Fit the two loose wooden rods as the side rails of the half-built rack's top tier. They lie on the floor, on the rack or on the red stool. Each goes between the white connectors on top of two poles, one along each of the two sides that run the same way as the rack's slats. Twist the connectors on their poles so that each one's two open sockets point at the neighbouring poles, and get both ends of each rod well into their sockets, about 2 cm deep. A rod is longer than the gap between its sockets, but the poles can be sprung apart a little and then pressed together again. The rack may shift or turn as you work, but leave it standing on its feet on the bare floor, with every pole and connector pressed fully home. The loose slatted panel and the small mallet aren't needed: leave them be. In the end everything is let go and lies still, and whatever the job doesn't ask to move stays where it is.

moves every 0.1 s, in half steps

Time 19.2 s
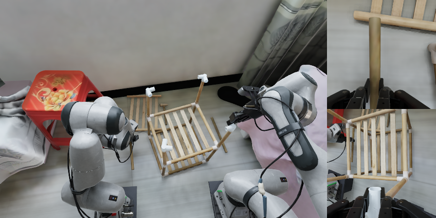C559 R572697351454589499586545525022e596642233 L435812373498600503599501516019e432645331

L497460514502500502490
L497452524
L498430536504500502490
L499450520
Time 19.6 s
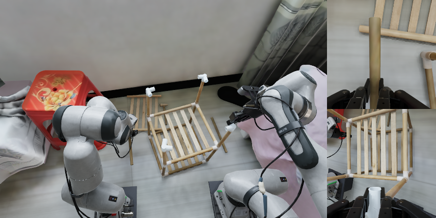C559 R572697351454589498586545525022e596642233 L434802378497600505599502516019e431638323

L497458514502500502490
L499450518504500502490
L497426528504500504490
L497448514
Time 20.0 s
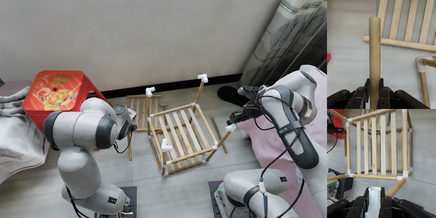C559 R572697351454589498586545525022e597642233 L434791383496600507599503516019e430632314

L498456510502500502490
L499448514
L499426518
L500448506
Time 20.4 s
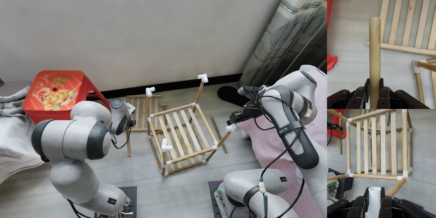C559 R572697351454589498586545525022e597642233 L433779386495600509599503516019e428628304

L498454506
L498448506
L498422508
L498446502
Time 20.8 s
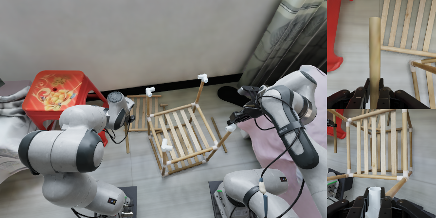C559 R572697351454589498586545525022e597642233 L433767387495600509599503516019e425625294

L498454500
L498448500
L498422500500500498490
L498444496
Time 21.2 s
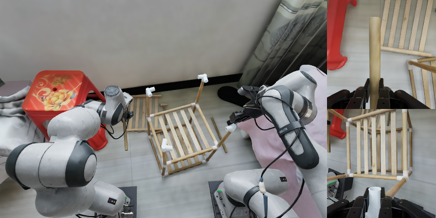C559 R572697351454589498586545525022e597642233 L433756387496600509599503516019e422623285

L498454496
L500448498
L500422496498502500490
L498446494
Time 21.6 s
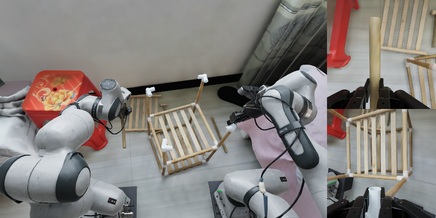C559 R572697351454589498586545525022e597642233 L432744387496600508599502515019e419623276

L500454496
L502448498
L500422496498500498490
L496444494
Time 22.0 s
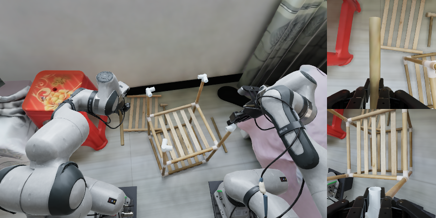C559 R572697351454589498586545525022e597642233 L432732386497600508599502515019e418623270

L498454496
L500448498
L500424496
L498446494
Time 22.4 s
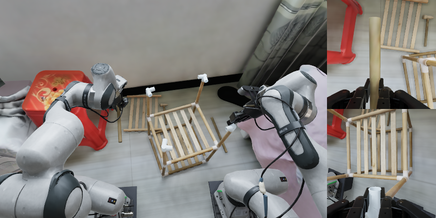C559 R572697351454589498586545525022e597642233 L432720386498600507599501514019e417623265

L500454496
L500446498498500498490
L500422496
L498446494
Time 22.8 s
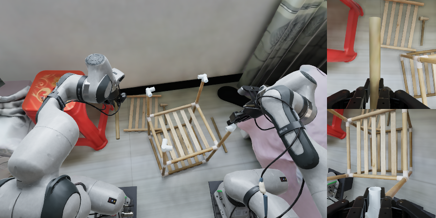C559 R572697351454589498586545525022e597642233 L432708385499600507599500514019e416624263

L506456496
L512448499
L512424497498500498490
L508448494
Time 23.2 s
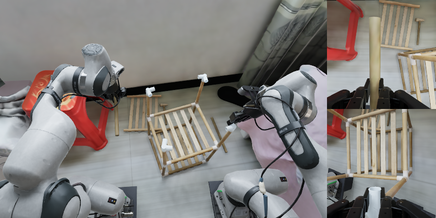C559 R572697351454589498586545525022e597642233 L434696385499600506599500514019e416624262

L518458497
L532454497
L540434496498498498490
L524456497
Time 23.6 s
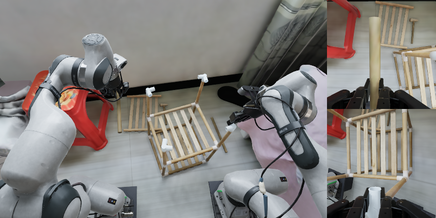C559 R572697351454589498586545525022e597642233 L440686384501600506599499514019e417624262

L532472499
L552474498498500498490
L566462495
L562470497496500498490
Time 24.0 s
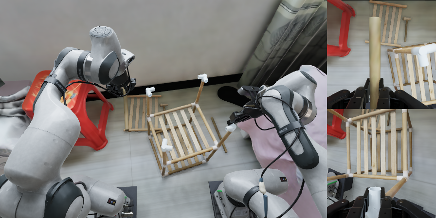C559 R572697351454589498586545525022e597642233 L450680384502600505599497513019e418623265

L566486499
L570490499498500496490
L570494499
L566498499498500496490
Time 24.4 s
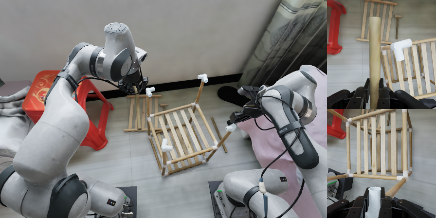C559 R572697351454589498586545525022e597642233 L465678383505600503599495512019e421623269

L570504499
L572504501498498498490
L570504499
L568504499498500498490
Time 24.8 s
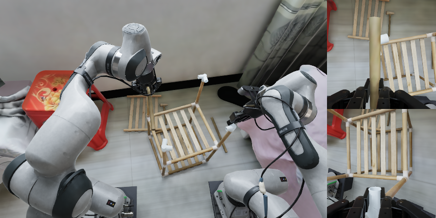C559 R572697351454589498586545525022e597642233 L480680383506600501599493512019e424622274

L570506501
L570504501498498498490
L570504501498498498490
L570504499498500496490
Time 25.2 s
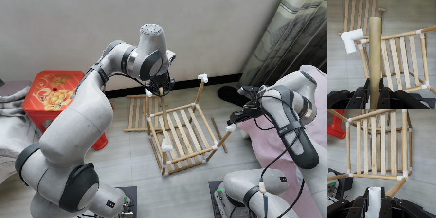C559 R572697351454589498586545525022e597642233 L494681383508600500599492512019e428623280

L570504501
L570504499
L570504499500498498490
L570504501498500498490
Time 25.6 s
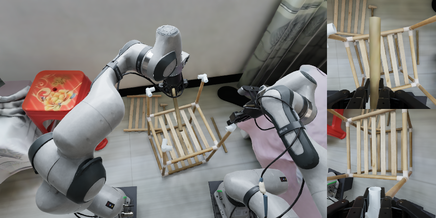C559 R572697351454589498586545525022e597642233 L509683382510599499599490512019e432624286

L570504501
L572504501498500498490
L568504499
L566504501500498498490
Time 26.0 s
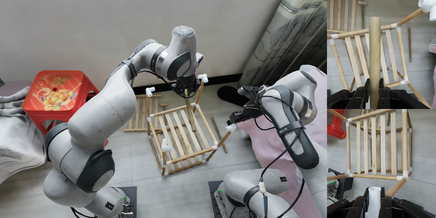C559 R572697351454589498586545525022e597642233 L524684382512599497599488511019e438626293

L570506501
L570506503498500498490
L570506503
L566514507
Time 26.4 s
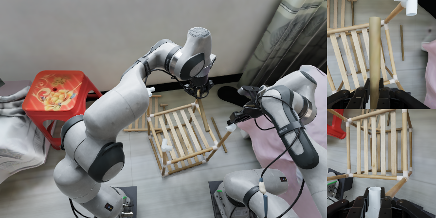C559 R572697351454589498586545525022e597642233 L539686382514599496599486511019e444629300

L564522507
L558524509500498500490
L538512510
L524512511
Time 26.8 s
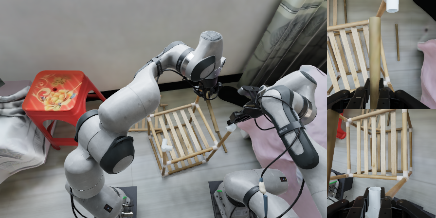C559 R572697351454589498586545525022e597642233 L549691384514599496598486511019e450633307

L522514509
L526522507
L524518509
L516508507
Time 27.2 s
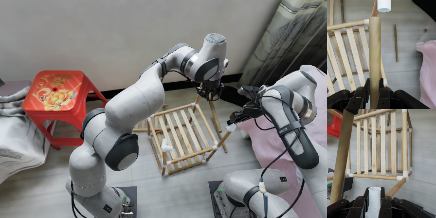C559 R572697351454589498586545525022e597642233 L553695385514599495598486511019e453636309

L512504505
L512508505
L512510505
L512508507
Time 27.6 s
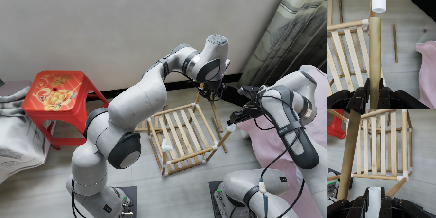C559 R572697351454589498586545525022e597642233 L555697386514599495598486511019e454637311

L512506505
L506502504
hold
hold
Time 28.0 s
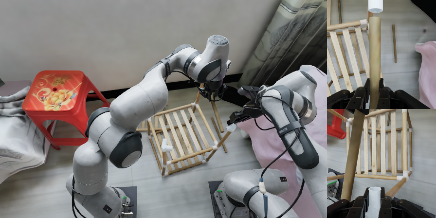C559 R572697351454589498586545525022e597642233 L556697386514599496598487511019e455638312

hold
L502500504
L504502506
L504504508
L502504510
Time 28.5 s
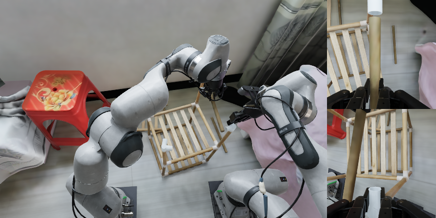C559 R572697351454589498586545525022e597642233 L557698387514599496598487512019e456639312

L499500512
L497498514
L497500514
L497502514
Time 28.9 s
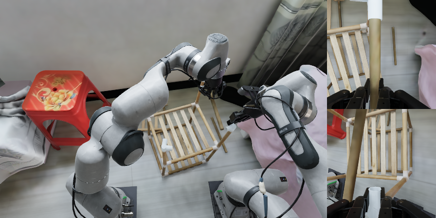C559 R572697351454589498586545525022e597642233 L556698390514599496598486512019e456640314

L500500510
L500498504
hold
hold
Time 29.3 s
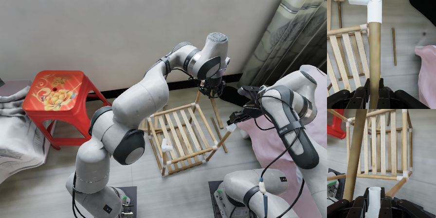C559 R572697351454589498586545525021e597642233 L556698391514599496598487512019e457641315

hold
R500498498502500500490 L500498508498500498490
R502498494 L499496516496500498490
R502498490506500500490 L497494526494500498490
R504498490 L499492528492500500490
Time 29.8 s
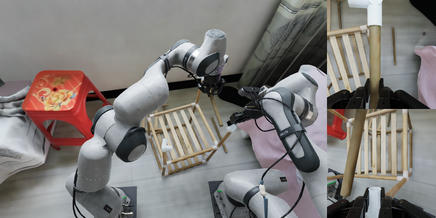C559 R572697350454589500586544526021e597644231 L556697394515599493598486512018e458643318

R504498490504500500490 L499490526492502500490
R504498490504500502490 L499492528494502500490
R504498490 L499496528496500498490
R505500488504500502490 L499498526
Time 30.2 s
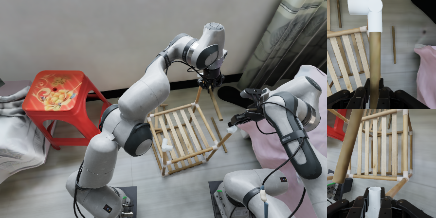C559 R572697349453588503585544528021e597646228 L556696398515598489598486512018e462650323

R502500492 L501500520498496498490
R502500494 L505502516498492500490
R502500496 L510504510502486500490
R500500496 L512506507504484500490
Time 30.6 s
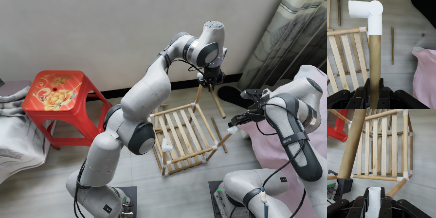C559 R572697348453588504585545528021e597647227 L557696400516598489597486519018e464653325

R502500496 L512510505508484502490
R500500496 L508510502510486502490
L508510502510490502490
L504508498510494502490
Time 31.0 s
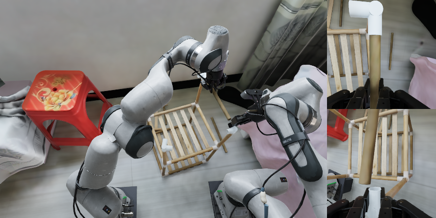C559 R572697348453588503585545528021e597647227 L560697399515599496595486526018e463649321

L502508498508494502490
L502508494508496502490
L500506500
L498504504
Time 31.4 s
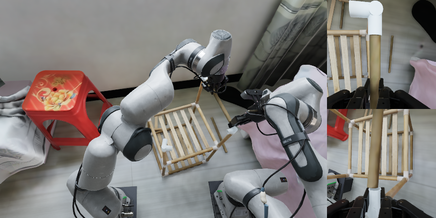C559 R572697348453588503585545528021e597647227 L561698398514599500595486527018e462646319

L498502506
L498502506
L498502506
L498502506
L498502504
hold
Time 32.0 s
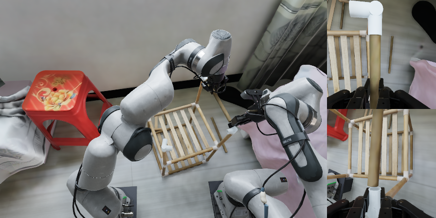C559 R572697348453588503585545528021e597647227 L560698398514599500595486528018e462646319

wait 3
L500502500502498500490
L500504500504498500490
L500504500
hold
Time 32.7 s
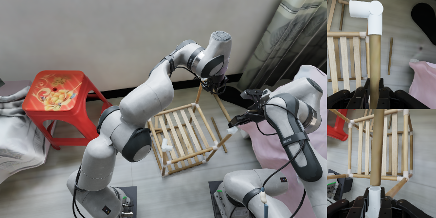C559 R572697348453588503585545528021e597647228 L560699399514599502595486528018e462645318

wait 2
R500500506498500498490
R497500512494500498490
R497500514494500498490
R497500514494500498490
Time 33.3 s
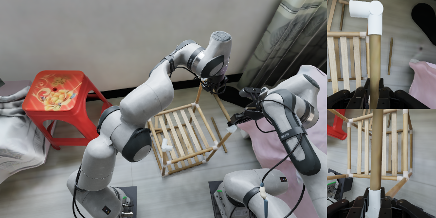C559 R572697350454589500586544526021e597644231 L560699399514599502595486528018e462645318

R499498512494500498490
R497498514494500498490
R497498512
R500498506
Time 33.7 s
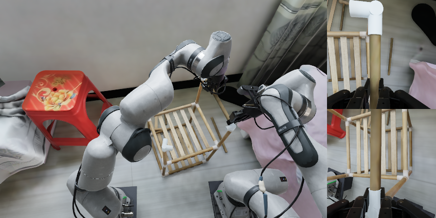C559 R572697351455589497586544525022e597641234 L560699399514599502595486529018e462645318

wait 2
R500498504 L500500496
R500500506 L502500492
R498500506498500500490 L503502488
R498500508 L503502488
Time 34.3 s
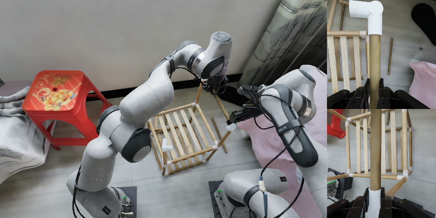C559 R572697352455589497586544525022e597641235 L561699398514599503595486528018e461645317

R498500510 L505502484
R498502510 L505502482
R498502510498502500490 L505502478
R497502512 L505502478
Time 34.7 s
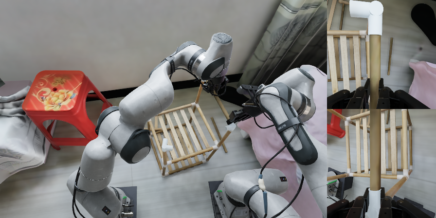C559 R572697352455589496586544524022e597640236 L561699397514599503595485529018e461644317

R497502512 L505502482
R498502508 L505502484
R498502508 L503502486
R498502508 L503502486
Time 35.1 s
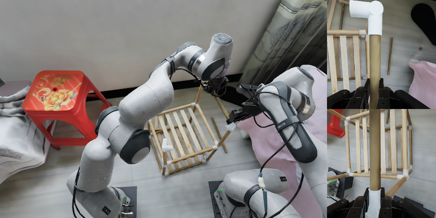C559 R572697352455589495586544524022e597639237 L561699396514599503595485529018e461644316

R498502508 L503502486
R498502508 L503502488
R498502506 L502502490
L502502490
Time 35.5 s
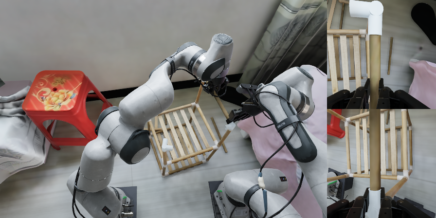C559 R571697353455589496586545523022e597639237 L561699396514599503595486529018e461644316

L502502490
L502502490
L502502490
L502502490
L502502490
L502502490
L502502490
R500502502500500500521 L502502490498500500524
R500502502500500500521 L502502490498500500524
R500502502500500500521 L502502490498500500524
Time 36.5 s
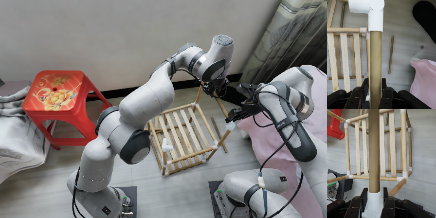C559 R571698354455589496587544523036e597639237 L561700395514599502595486528031e461644316

R498500494498498500512 L502494500500500500515
R500496494 L498494502500500500507
R500498496
hold
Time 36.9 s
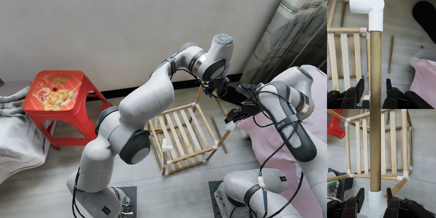C559 R571697353455589496586544524043e597639238 L561699395514599502595486529043e461643316

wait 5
R518466503 L494462498
R536432506 L488424495
R551436524500500496500 L475426481500504498532
R552470542498500494500 L467460470500506496532
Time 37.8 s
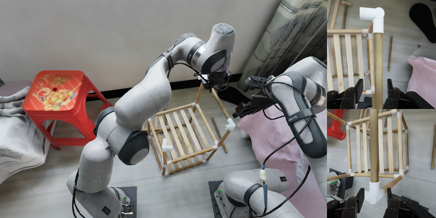C559 R579687356457590497587543523043e597637241 L558687393515599502595485527050e459641314

R540496546498498494500 L469490473500504494529
R540496548500498494500 L467494472500504492520
R544496550500500492500 L467496468500506492512
R544506554498500492500 L466502466500506494500
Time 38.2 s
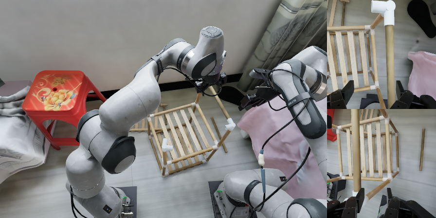C559 R588687366462592496589538523043e597631251 L552686387520598502595480523075e450633305

R541512558498500492500 L466500466502506494500
R541512556500500490500 L468500466500506492500
R540512552500500490500 L466502466500504492500
R536526550500500492500 L463500468500504492500
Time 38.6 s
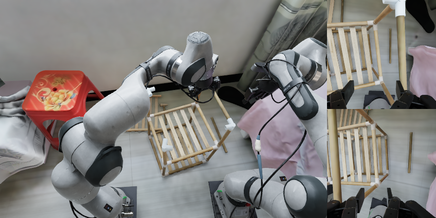C559 R596691377468595496592532523043e597626263 L545685381525597501595475519075e442627296

R532540550500500492500 L466500466502506492500
R530544545500500492500 L466500466502506492500
R522550539500500492500 L466500466500506494500
R518554535 L466502466500506494500
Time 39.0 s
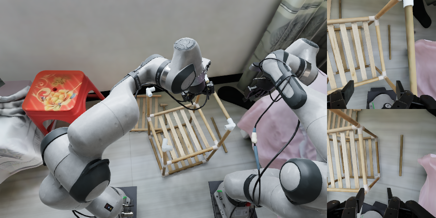C559 R602700386473596496594527522043e597624272 L538685374530595501594470515075e435624286

R517560533500500496500 L467500468500506492500
R513562529500500496500 L465500468502506492500
R507564526502500496500 L464500466500506492500
R505564522502500496500 L466500466500504492500
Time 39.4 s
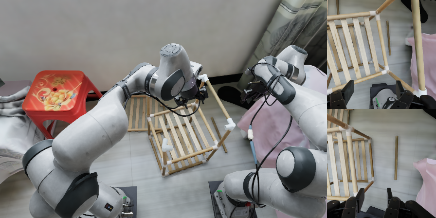C559 R604714391476597496594525522043e596623279 L531684368535594500593465510075e429623277

R505566518 L465500468500506492500
R503568518500500496500 L466500466502506494500
R501568518 L468500466500506494500
R497568516500500496500 L468500466500506492500
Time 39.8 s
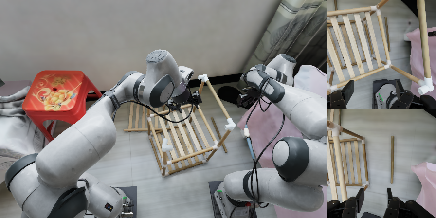C559 R605728394478598496595522522043e596623286 L524684362540592499592460506075e422623267

R497566516 L466500466500506492500
R497566516502500498500 L466502466502504492500
R499568516502500498500 L468500466502506492500
R499568514502500496500 L466500466500506492500
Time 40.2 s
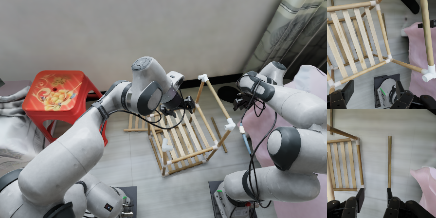C559 R605742396480598496596520522043e594623294 L517683355545589498589455502075e416625259

R497566514 L465500468500506494500
R497566516500500498500 L466500464500506494500
R499568516 L468500462500506492500
R499568516500500496500 L466500466500506492500
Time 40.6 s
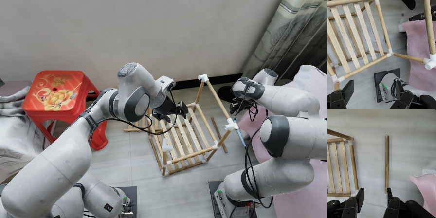C559 R605756399482598496596518521043e593625304 L510683349550587497587450498075e410628251

R495568514 L466500466500506494500
R493566512502500496500 L468500464500506494500
R495568514 L468500466500506492500
R497568514 L464500464500506492500
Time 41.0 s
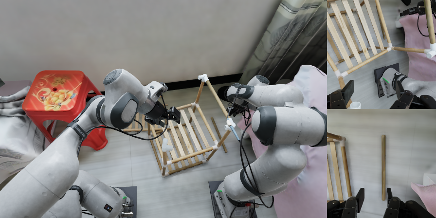C559 R604770401485599496596516521043e590628315 L504682343554584495584446494075e403632244

R493568514 L462500462500506492500
R495558512 L468500466500506494500
R496560510 L468500464500506494500
R493562512 L466500462500508492500
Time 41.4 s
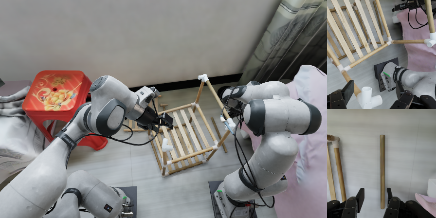C559 R603783402484599496596516521043e589633326 L497682336558581493581442490075e397638237

R496560510 L466500466500506492500
R494562510 L466502466500506492500
R494562510 L466502466500506494500
R494558510 L467500468500506494500
